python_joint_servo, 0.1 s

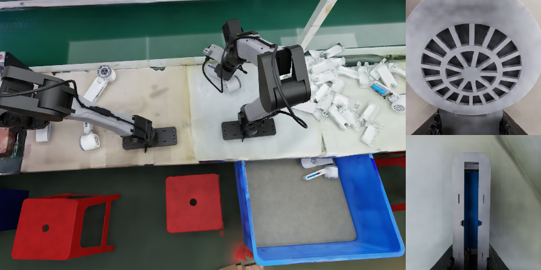R joints 10 78 38 -38 -12 -41, 230 -109 34, 16 23 -96, 79 -61 -1, 20. L joints 82 123 90 -55 15 80, 99 583 29, 26 -1 -97, 2 -100 1, 41. Camera -247 12 859, 27 -3 -96, -10 -100 0
right.servo_j([0.183, 1.358, 0.660, -0.659, -0.203, -0.715])
right.gripper.move(0.020)
left.servo_j([1.425, 2.139, 1.571, -0.968, 0.254, 1.395])
left.gripper.move(0.041)

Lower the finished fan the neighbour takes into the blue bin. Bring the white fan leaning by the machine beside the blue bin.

right.servo_j([0.074, 1.232, 0.837, -0.952, -0.213, -0.745])
right.gripper.move(0.000)
left.servo_j([1.387, 2.025, 1.661, -1.157, 0.255, 1.354])
left.gripper.move(0.000)
